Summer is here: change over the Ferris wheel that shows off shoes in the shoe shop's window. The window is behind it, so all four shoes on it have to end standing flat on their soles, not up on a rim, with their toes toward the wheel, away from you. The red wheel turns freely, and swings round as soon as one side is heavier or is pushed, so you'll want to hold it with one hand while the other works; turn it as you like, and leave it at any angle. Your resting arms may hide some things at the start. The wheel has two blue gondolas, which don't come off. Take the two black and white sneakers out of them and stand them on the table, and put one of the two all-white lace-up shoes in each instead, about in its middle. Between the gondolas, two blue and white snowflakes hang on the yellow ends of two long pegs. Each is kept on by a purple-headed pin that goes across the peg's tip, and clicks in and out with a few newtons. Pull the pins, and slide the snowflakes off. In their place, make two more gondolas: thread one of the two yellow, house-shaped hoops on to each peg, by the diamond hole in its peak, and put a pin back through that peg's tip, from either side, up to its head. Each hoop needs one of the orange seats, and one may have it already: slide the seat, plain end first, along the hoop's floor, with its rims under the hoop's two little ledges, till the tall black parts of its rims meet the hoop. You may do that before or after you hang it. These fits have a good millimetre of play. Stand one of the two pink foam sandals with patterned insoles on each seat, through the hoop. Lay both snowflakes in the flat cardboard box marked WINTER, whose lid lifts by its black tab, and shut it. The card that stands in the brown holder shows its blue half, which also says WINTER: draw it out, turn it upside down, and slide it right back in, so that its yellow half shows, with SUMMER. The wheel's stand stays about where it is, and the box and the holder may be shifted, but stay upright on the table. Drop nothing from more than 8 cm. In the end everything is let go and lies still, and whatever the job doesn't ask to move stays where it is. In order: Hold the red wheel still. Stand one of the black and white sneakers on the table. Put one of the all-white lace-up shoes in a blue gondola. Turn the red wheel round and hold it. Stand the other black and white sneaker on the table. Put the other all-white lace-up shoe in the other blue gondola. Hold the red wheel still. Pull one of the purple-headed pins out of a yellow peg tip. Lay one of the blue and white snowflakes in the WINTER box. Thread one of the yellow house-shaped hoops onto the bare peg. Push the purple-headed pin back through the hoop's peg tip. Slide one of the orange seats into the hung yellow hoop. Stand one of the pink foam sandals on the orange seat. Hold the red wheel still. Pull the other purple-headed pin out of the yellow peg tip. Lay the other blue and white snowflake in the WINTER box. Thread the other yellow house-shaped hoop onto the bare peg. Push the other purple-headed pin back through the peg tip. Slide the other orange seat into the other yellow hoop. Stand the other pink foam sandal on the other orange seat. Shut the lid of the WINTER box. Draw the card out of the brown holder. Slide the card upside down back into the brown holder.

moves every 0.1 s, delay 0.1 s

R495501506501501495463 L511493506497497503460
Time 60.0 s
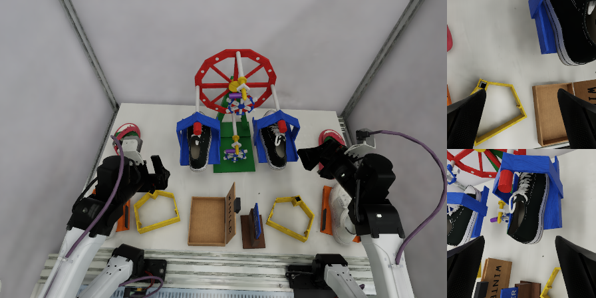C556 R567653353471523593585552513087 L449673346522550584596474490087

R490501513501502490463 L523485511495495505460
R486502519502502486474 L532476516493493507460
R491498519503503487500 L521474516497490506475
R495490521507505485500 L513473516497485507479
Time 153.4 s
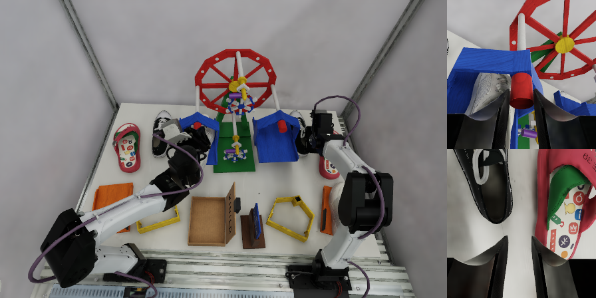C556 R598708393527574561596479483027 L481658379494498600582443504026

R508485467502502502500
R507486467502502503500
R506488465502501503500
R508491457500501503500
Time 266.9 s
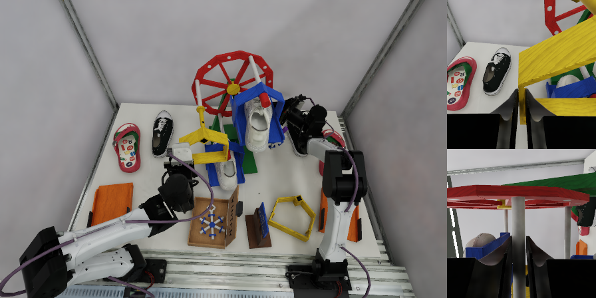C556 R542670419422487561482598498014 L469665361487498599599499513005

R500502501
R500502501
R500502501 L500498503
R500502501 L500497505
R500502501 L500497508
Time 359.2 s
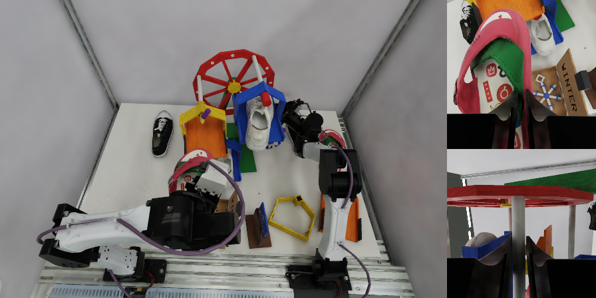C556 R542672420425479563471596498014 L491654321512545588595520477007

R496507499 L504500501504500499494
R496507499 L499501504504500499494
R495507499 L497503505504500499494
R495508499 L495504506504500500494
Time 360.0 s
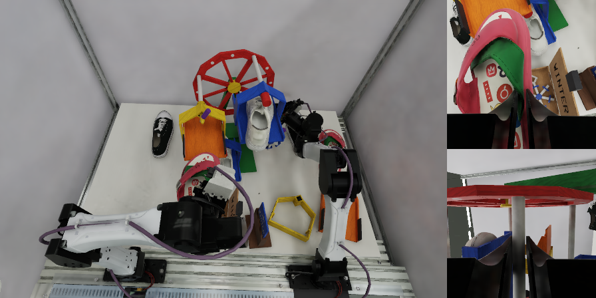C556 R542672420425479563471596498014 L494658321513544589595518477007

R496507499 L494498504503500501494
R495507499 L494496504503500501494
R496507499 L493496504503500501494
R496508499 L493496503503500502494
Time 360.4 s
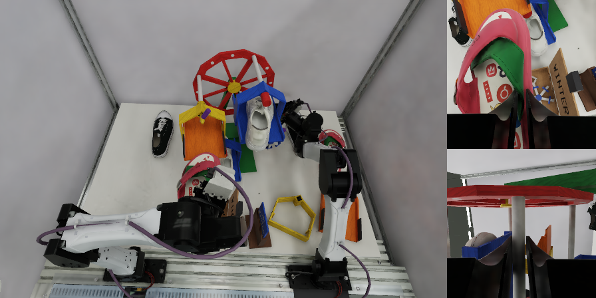C556 R542672420425479563471596498014 L494659322514544589596518476007

R495507499 L493496503503500502494
R495507499 L493496503503500502494
R496507499 L494497503503500502494
R496507499 L496498503503499501494
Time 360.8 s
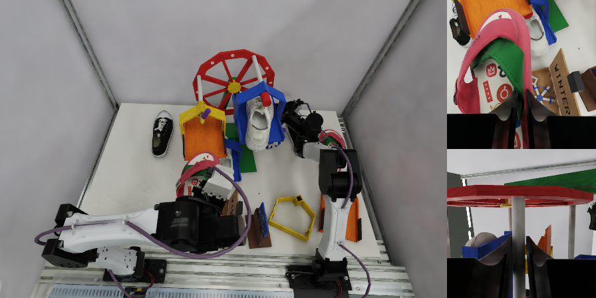C556 R542672420425479563471596498014 L492658322514544589595519476007

R495508499 L498498502
R495508499 L500498502
R496508499 L500498502
R495507499
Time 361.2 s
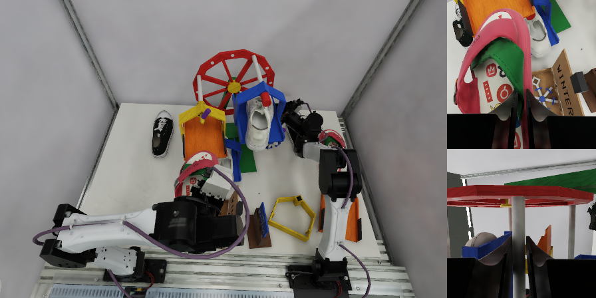C556 R542672420425479563471596498014 L492658322514542590595520476007

R495507499
R496507499
R496508499
R495508499
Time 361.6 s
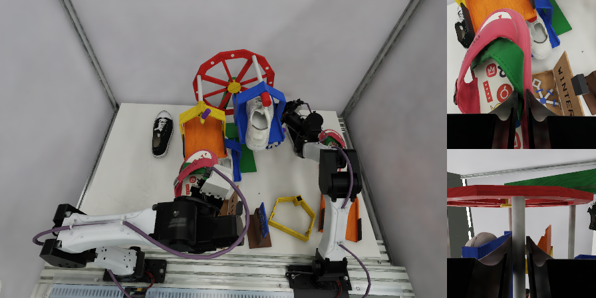C556 R542672420425479563471596498014 L492657323513541590595520477007

R495508499 L505502506499499504494
R495507499 L510502514499498508494
R496508499 L514502520498496511494
R496507499 L517498522498497511494
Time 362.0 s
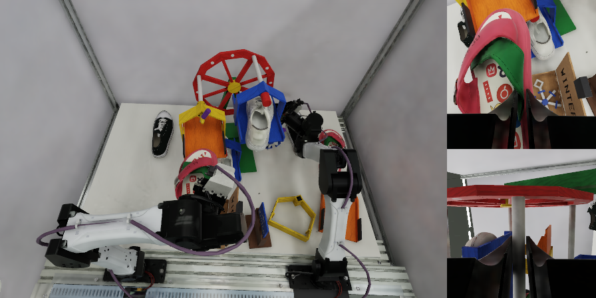C556 R542672420425479563471596498014 L493659326507542590595526481007

R495507499 L517496520498498510494
R496507499 L514496519497498511494
R496507499 L512497521497498510494
R495507499 L509499523497497509494
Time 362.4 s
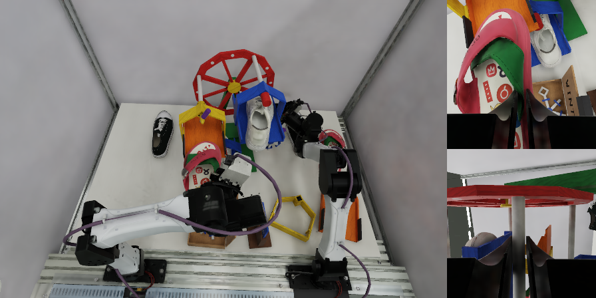C556 R542672420425479563471596498014 L499659334498542591593534486007

R496507499 L505500526497496507494
R496507499 L504499528497495504494
R496507499 L505498529497494502494
R495507499 L506499529497494500494
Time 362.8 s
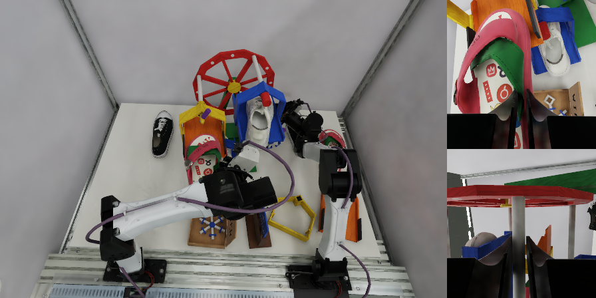C556 R542672420425479563471596498014 L500660343488542590592540494007

R496507499 L507500530497495499494
R496507499 L505501530497497499494
R495508499 L504499531497498499494
R496508499 L505498533497499498494
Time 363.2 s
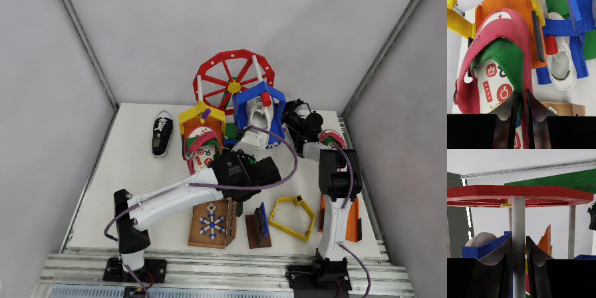C556 R542672420425479563471596498014 L499661353480542588591542501007

R496508499 L506498534497501497494
R496507499 L506499534497502497494
R496507499 L506500534497504497494
R496508499 L508500532497505497494
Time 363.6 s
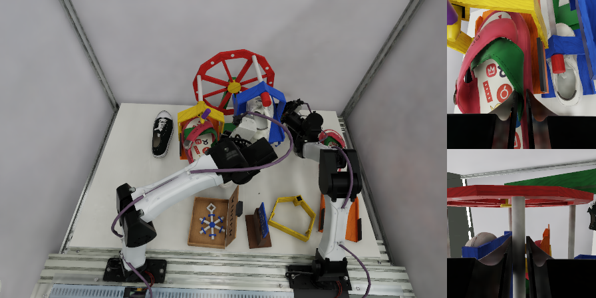C556 R542672420425479563471596498014 L497661364475542587591542505007

R495507499 L510500526497505496494
R496507499 L512500522497506496494
R496507499 L512500519497506496494
R496507499 L512497518498506495494
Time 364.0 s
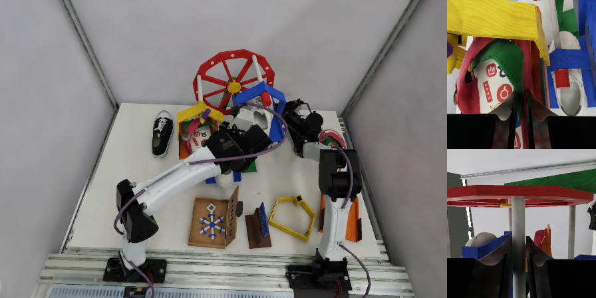C556 R542672420425479563471596498014 L496662371475543587590543505007

R496507499 L511495516499505495494
R496508499 L511495514499505495494
R495507499 L512495511499505495494
R495507499 L512497511499505494494
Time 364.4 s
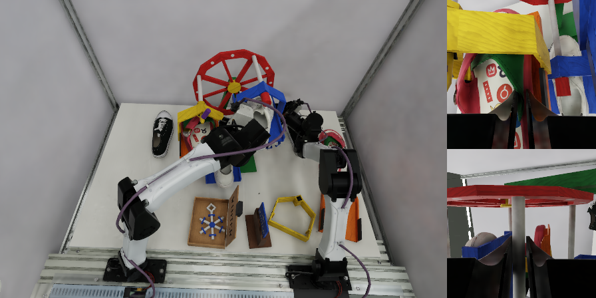C556 R542672420425479563471596498014 L496662374475543587590544504007

R496507499 L512499511499505494494
R496507499 L511500511499505494494
R496508499 L511500509499505495494
R496507499 L511501507498505495494
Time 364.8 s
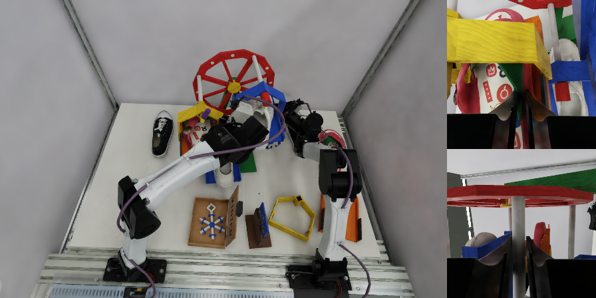C556 R542672420425479563471596498014 L496662377476542587590542505007

R496507499 L511502504498505496494
R495508499 L511502503498505496494
R496507499 L511502503498505496494
R496507499 L511502503498505496494
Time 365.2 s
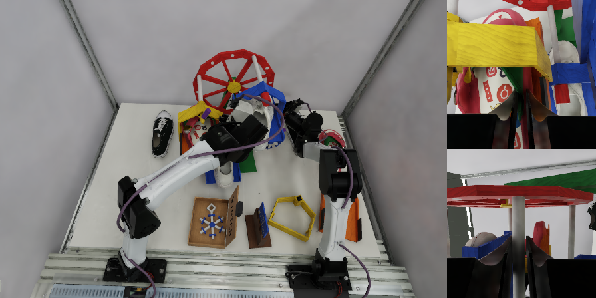C556 R542672420425479563471596498014 L497662377476543587591542504007

R496508499 L510502503498504496494
R495507499 L507502502498503497494
R496507499 L505501501499502498494
R496507499 L503499501
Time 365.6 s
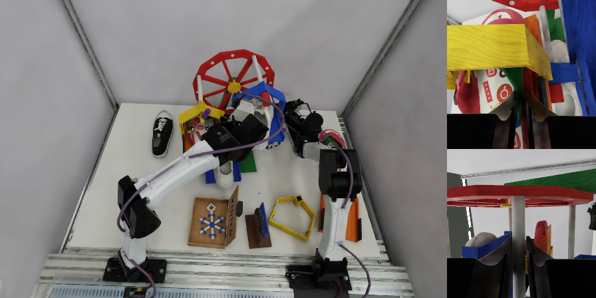C556 R542672420425479563471596498014 L499663378480545587592540500007

R496507499 L502498500
R495507499 L501498500
R496507499
R496507499
R495507499
R496507499
R495507499
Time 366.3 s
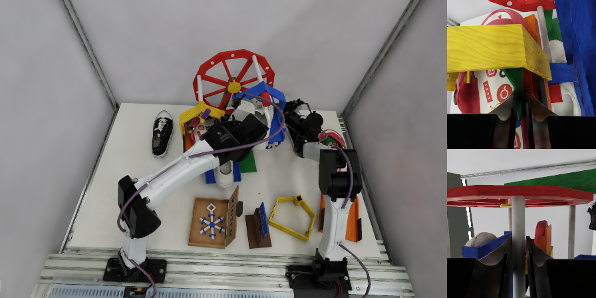C556 R542672420425479563471596498014 L499663378481545587592539500007

R496508499
R496507499
R496507499
R496507499 L499499500500500500521
R496508499 L499499500500500500521
R495507499 L499499500500500500519
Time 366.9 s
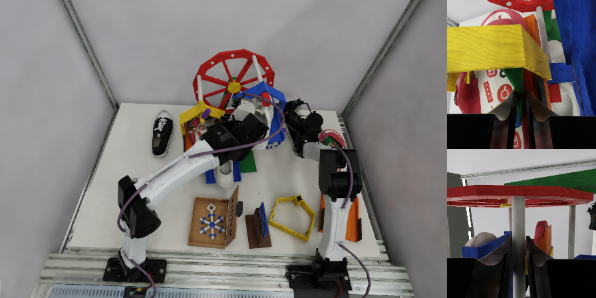C556 R542672420425479563471596498014 L499662378482545587592539499026

R496508499
R496508499 L499501500
R496507499
R496507499
R496507499 L499501497
R496507499 L500501494
R496507499 L502499480
R496507499 L504496466
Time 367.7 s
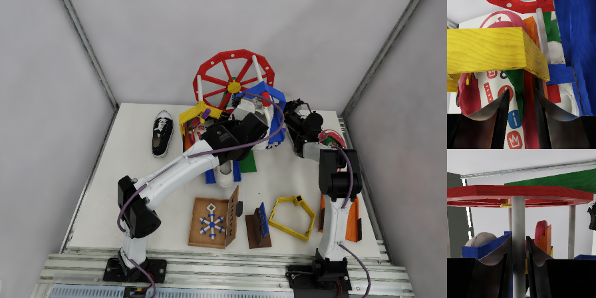C556 R542672420425479563471596498014 L499662378482545587592538500027

R496507499 L502493456
R496507499 L500488450500500499500
R495507499 L484481461499500491500
R495507499 L468474473499500485500
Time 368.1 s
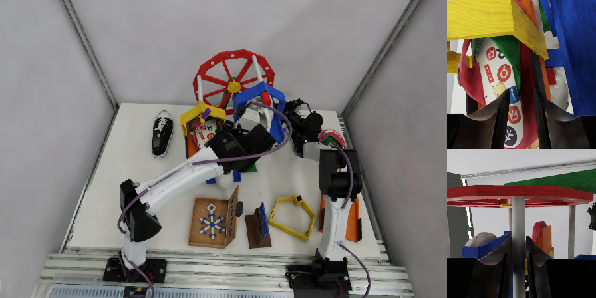C556 R542672420425479563471596498014 L502661367483546587592540497027

R496507499 L464474484500500485500
R496508499 L459475490499500483500
R496507499 L465480495499502482500
R496507499 L472489497497504483500
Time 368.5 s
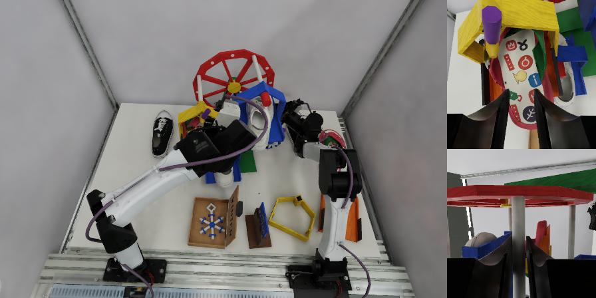C556 R542672420425479563471596498014 L489651363489547588597523500027

R495508499 L471488498497505483500
R496507499 L472484497497507481500
R496507499 L475485497497507482500
R497505499499499499490 L475484496498508481500
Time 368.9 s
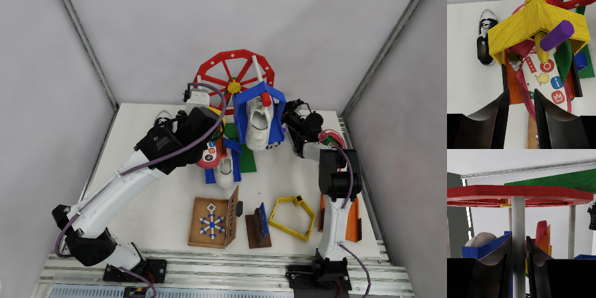C556 R542672420425479563471596498014 L476644364498549587600505500027

R498502499499499496490 L476485496498509481500
R499500499499499494490 L480489496497509483500
R501494499499499488490 L479487498497509481500
R504488500500499483490 L481486499497511478500
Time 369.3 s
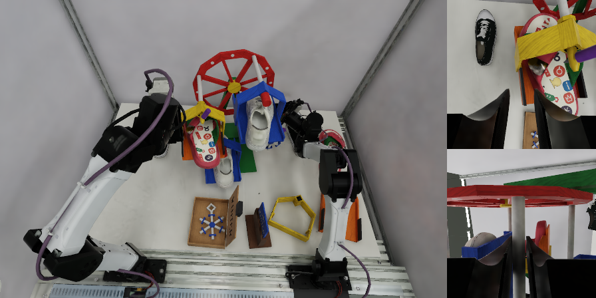C556 R542672420425481563473596498014 L464638365507549587599487500027

R504487499500499484490 L488488499498511481500
R504483499501499482490 L492486501498511479500
R504481499500499480490 L497484502499513476500
R504477499500499477490 L500489509498513473500
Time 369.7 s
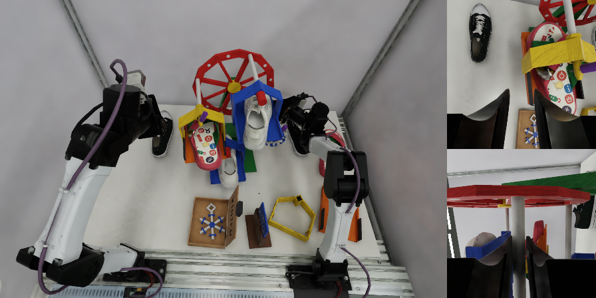C556 R544668420422493562490599499014 L455636367518550585595469499027

R504475499500500475490 L501496515497512471500
R502482498500500482490 L517505521496513469500
R500489498499501489490 L525513528495514468500
R499495498499502494490 L527522532493513468500
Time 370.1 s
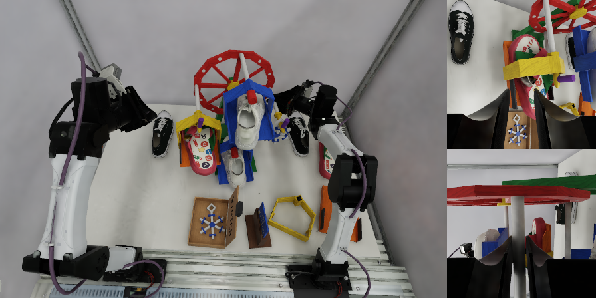C556 R545662420421506560508600500014 L451636373532547582584446498027

R499497498499502497490 L527523534493512468500
R499498498499502497490 L525520534493510468500
R499498498 L524516534494509468500
R499497498 L523515534495509468500
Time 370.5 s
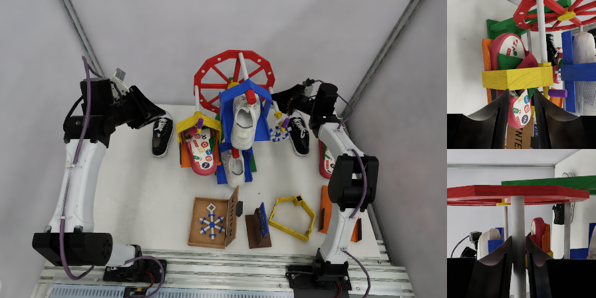C556 R545662420421507561509600500014 L455645383548544576567425502027

R499497498 L521516533495508468500
R499497498 L521516532495508469500
R499497498 L521515532495508470500
R499497498 L523510529497508475500
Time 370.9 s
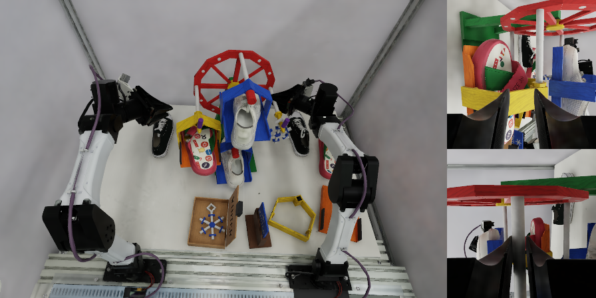C556 R545662420421508561510600500014 L458652395560535572544411507027

R499497498 L524508525498507481500
R499497498 L523504519500506486500
R499497498 L523502513501506490500
R499497498 L524501508501506493500
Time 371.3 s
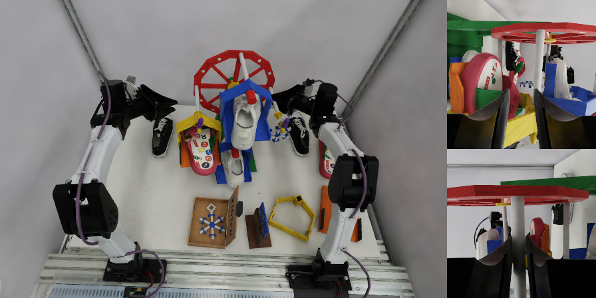C556 R545662420421508561510600500014 L461655403565528571532406509027

R499497498 L523502505501506495500
R499497498 L520502504500505496500
R499497498 L518501504501504497500
R499497498 L516500504501504498500
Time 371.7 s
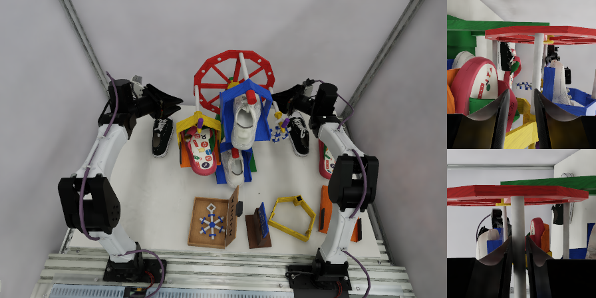C556 R545662420421508561510600500014 L465657405567527569529405509027

R499497498 L515499505502503498500
R499497498 L515498506502503498500
R499497498 L513497505502502498500
R499497498 L511496503502502499500
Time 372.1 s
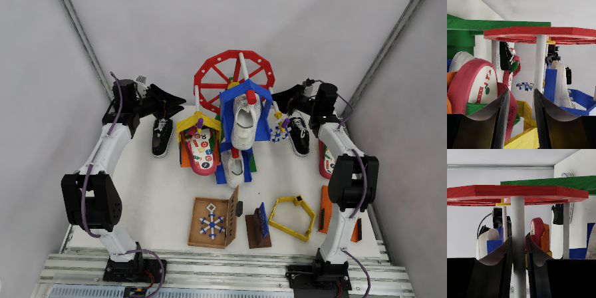C556 R545662420421508561510600500014 L468658407568527569529405509027

R499497498 L509495501502502499500
R499496498 L508495501502502499500
R499497498 L508495500502503499500
R499497498 L508496500501503499500
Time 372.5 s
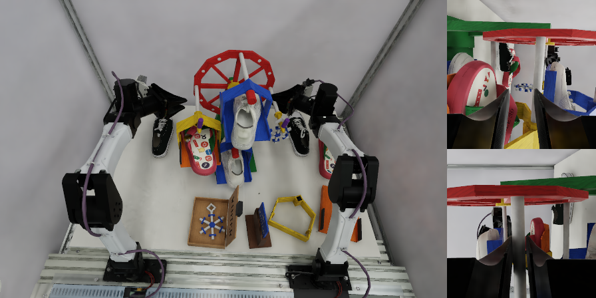C556 R545662420421508561510600500014 L468658407568527569529405509027

R499497498 L507497500
R499496498 L505498499
R499496498 L503499498
R499496498 L502499498
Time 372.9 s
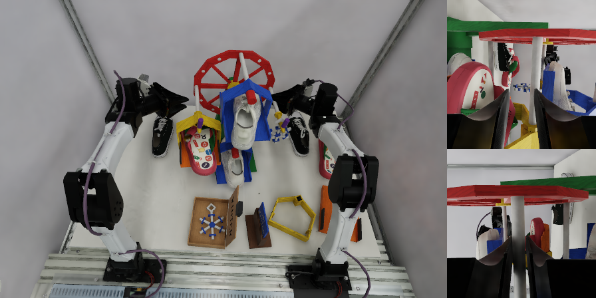C556 R545662420421508561510600500014 L469657408568526568529404508027

R499496498 L501500498
R499496498 L501500498
R499497498
R499497498
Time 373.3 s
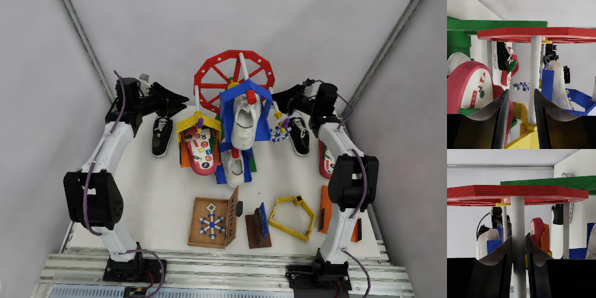C556 R545662420421508561510600500014 L470657407569525568528404507027

R499497498
R499496498
R499496498
R499497498 L500501500500499500533
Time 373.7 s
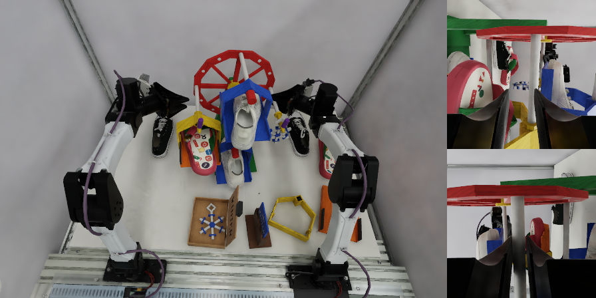C556 R545662420421508561510600500014 L470657407570525567528404507027

R499496498 L500501500500499500533
R499496498 L500501500500499500524
R499496498
R499496498
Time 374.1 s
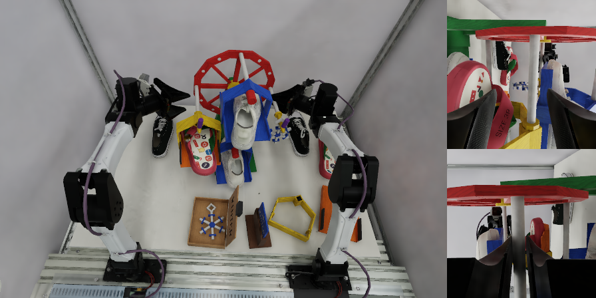C556 R545662420421508561510600500014 L470656407570525567528404506060

R499496498 L499502500
R499497498 L499502500
R499497498 L503496499499500503500
R499497498 L506490499499500506500
R499497498 L512488499499500508500
R499496498 L515487500500500509500
R499497498 L518501501498499507500
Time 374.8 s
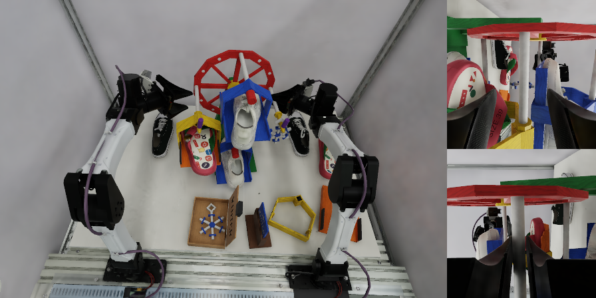C556 R545662420421508561510600500014 L474651406570526567531405504060

R499496498 L518513502496499506500
R499496498 L511517504496498504500
R499496498 L507516508497498503500
R499496498 L504512510498498503500
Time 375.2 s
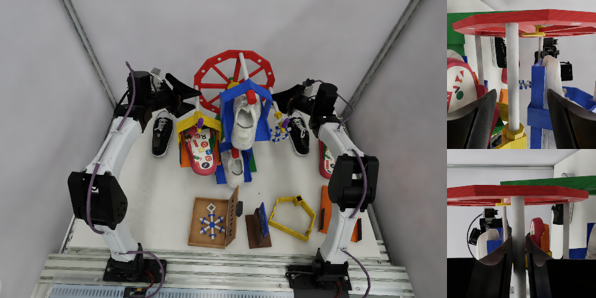C556 R545662420421508561510600500014 L480653406569529566534406505060

R499496498 L505512512498498502500
R499496498 L504508510
R499496498 L504503509
R499496498 L503497509
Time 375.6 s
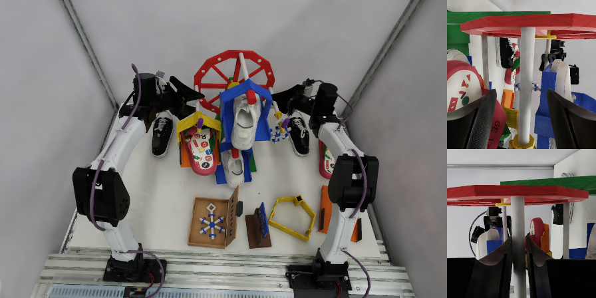C556 R545662420421508561510600500014 L482658408569532565536407509060

R499496498 L504495511
R499497498 L505495512
R499496498 L504496512
R499496498 L502495509
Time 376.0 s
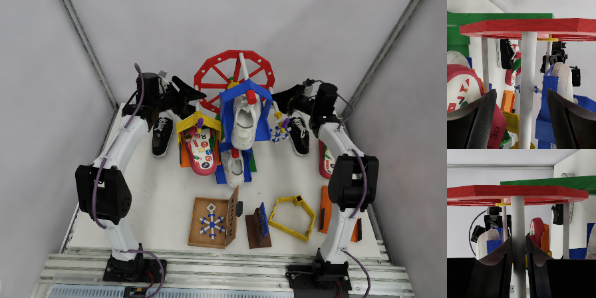C556 R545662420421508561510600500014 L484658409569533565536407509060

R499496498 L500494507
R499496498 L499492506503498500500
R499496498 L499492506503498500500
R499496498 L499492506
